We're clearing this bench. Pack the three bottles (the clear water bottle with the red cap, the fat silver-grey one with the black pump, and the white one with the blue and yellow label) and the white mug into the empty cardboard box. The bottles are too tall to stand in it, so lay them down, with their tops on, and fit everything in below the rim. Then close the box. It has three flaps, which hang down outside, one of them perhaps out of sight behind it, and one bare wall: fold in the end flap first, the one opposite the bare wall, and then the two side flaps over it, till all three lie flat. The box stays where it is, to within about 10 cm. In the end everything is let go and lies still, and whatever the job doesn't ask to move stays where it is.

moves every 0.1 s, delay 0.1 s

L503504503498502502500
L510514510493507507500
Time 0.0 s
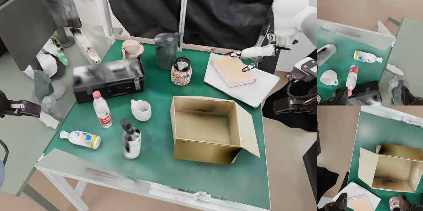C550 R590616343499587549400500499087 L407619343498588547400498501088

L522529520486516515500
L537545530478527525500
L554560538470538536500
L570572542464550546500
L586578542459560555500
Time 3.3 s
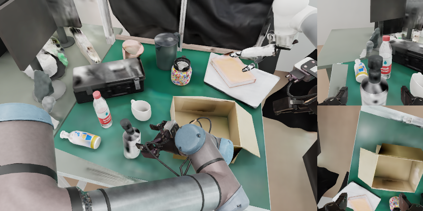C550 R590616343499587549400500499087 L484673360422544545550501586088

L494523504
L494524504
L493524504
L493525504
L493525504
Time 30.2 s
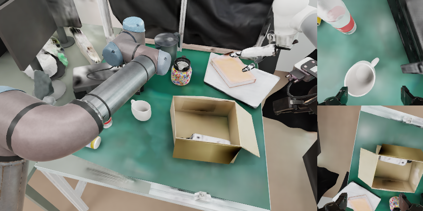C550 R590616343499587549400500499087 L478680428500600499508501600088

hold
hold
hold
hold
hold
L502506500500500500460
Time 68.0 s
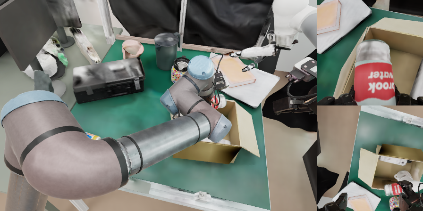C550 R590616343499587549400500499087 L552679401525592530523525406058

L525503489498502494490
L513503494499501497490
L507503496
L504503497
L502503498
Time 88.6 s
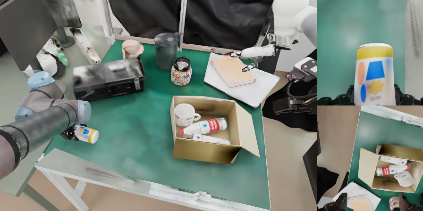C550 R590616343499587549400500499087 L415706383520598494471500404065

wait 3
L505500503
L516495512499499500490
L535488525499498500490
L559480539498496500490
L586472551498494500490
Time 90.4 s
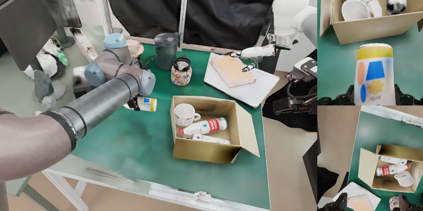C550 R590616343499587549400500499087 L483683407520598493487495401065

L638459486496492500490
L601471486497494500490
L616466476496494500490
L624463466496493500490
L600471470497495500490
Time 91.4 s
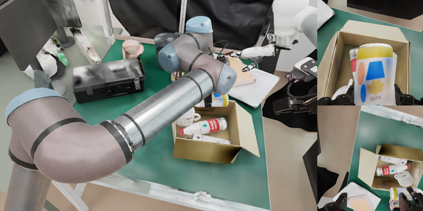C550 R590616343499587549400500499087 L552661390521597489501489401065

L529493484
L515498491
L508500495
L504501497
L502502498
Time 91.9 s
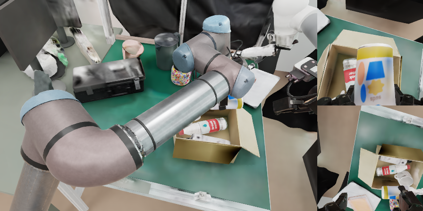C550 R590616343499587549400500499087 L559659386521597488503488401065

hold
hold
hold
hold
hold
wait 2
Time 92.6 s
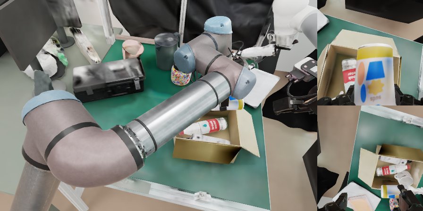C550 R590616343499587549400500499087 L559659385521597488503487401065

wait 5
L500504501500500502490
L499510501500500504490
L498516502499500507490
L498523502499500509490
L499521501499500508490
L499522501499500508490
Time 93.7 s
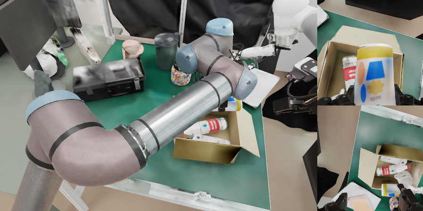C550 R590616343499587549400500499087 L558662386516598488503487401065

L498523501499500509490
L498524501498500509490
L498525501498500510490
L498522501499500509490
L498523501499500508490
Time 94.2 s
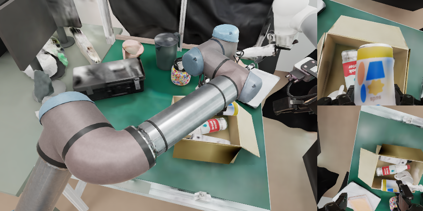C550 R590616343499587549400500499087 L558669387508599487504487401065

L498523501499500508490
L498524501499500507490
L499525500499500506490
L499520500499500505490
L499521499499500504490
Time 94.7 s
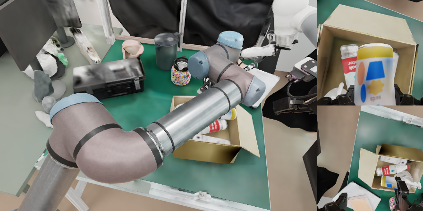C550 R590616343499587549400500499087 L557675388500599487505487401065

L499521499
L500518499
L499521498
L499522498
L499524498
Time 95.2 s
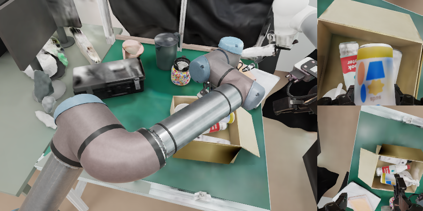C550 R590616343499587549400500499087 L556681388498599486506486401065

L499526497
L499527497
L499527497
L499528497
L499525498
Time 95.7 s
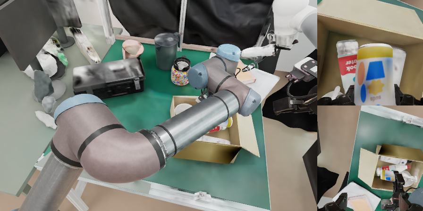C550 R590616343499587549400500499087 L556687387498599486506486401065

L499525498
L498525498
L498526498
L498527498
L498527498
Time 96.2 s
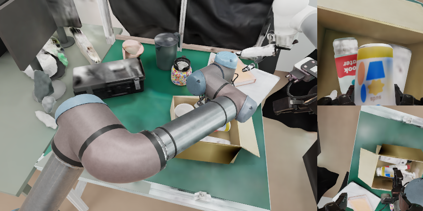C550 R590616343499587549400500499087 L555694387498599486506486401065

L498527498
L498527497
L498525498
L498519498500500501514
L499513498500500501509
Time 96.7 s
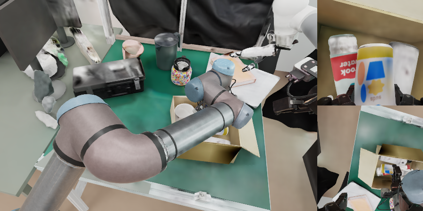C550 R590616343499587549400500499087 L555701386498599486506486401065

L499509499500500501509
L500506499500500500509
L500504499500500500506
L500504498
L500502499
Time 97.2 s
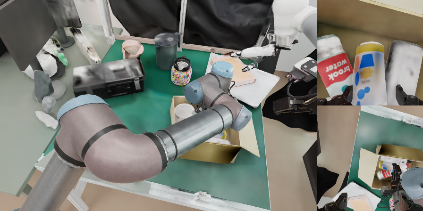C550 R590616343499587549400500499087 L554704386497599486506487401074

hold
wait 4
L502494501
L503488502
L505482503
L505479504
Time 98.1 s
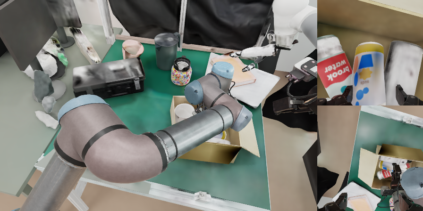C550 R590616343499587549400500499087 L555703386497599486506486401074

L506477504
L505478504
L505479503
L504482503
L504483503
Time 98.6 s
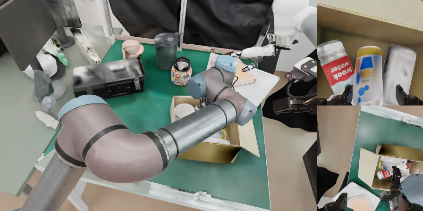C550 R590616343499587549400500499087 L556696387497599486506486401074

L503484502
L503485502
L502485502
L503482502
L503480502
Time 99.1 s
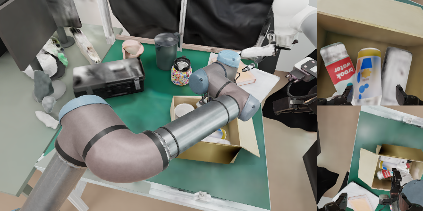C550 R590616343499587549400500499087 L557692388497599486506486401074

L502483502
L502481502500500500514
L502480502500500500514
L503478502500500500514
L503476502500500500514
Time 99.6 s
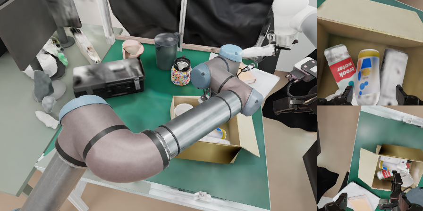C550 R590616343499587549400500499087 L558687388497599486506486401080

L503476502
L503476502
L502482502
L501488502
L501493501
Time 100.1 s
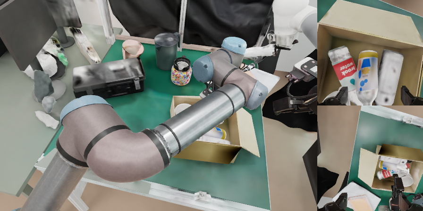C550 R590616343499587549400500499087 L559680388497599486506486401087

L500496501
L500498501
hold
hold
hold
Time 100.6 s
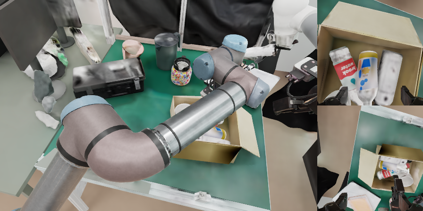C550 R590616343499587549400500499087 L559679389497599486506486401087

hold
L495497502501498500500
L481487506502493500500
L459470512504486500500
L432449517506476500500
L403431519509467499500
L417442515507472499500
L396433511509465499500
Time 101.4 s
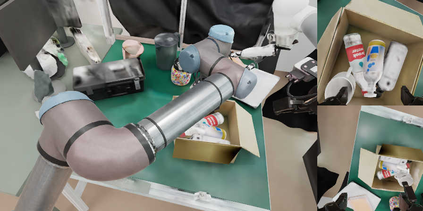C550 R590616343499587549400500499087 L545669393499600490523491403087

L375427504511458498500
L395441501509465499500
L372434492511458498500
L404453491508468498500
L379447481510460497500
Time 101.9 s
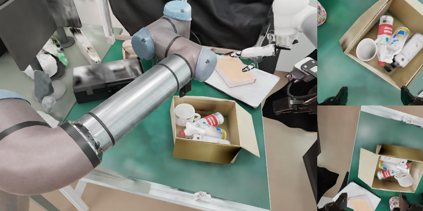C550 R590616343499587549400500499087 L512650396502600500558499418087

L408461483507469498500
L382457470510460497500
L361457454512452495500
L385466459510460496500
L371469445511454495500
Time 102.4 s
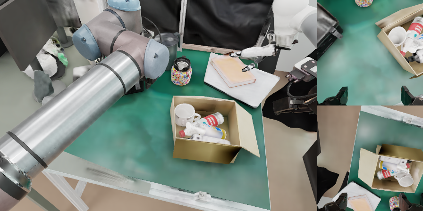C550 R590616343499587549400500499087 L473635389503599513588503452087

L407480457508466496500
L395483444510460495500
L389489433512456494500
L410493444510464495500
L408498437511462494500
